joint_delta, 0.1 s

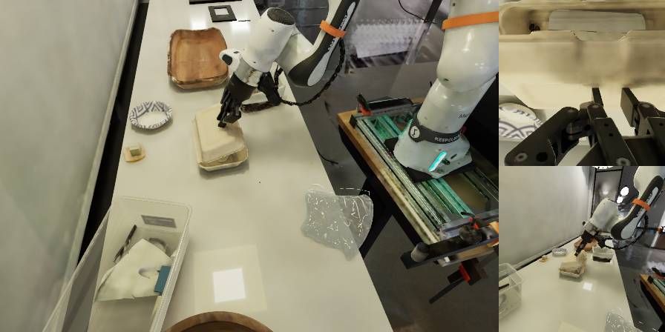R joints -59 24 26 -133 -61 182 26, 557 -223 128, 46 -8 -89, 6 100 -6, 26. Camera 651 474 716, -17 -64 -75, -97 25 0

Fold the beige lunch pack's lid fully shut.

R358569643503551412388499
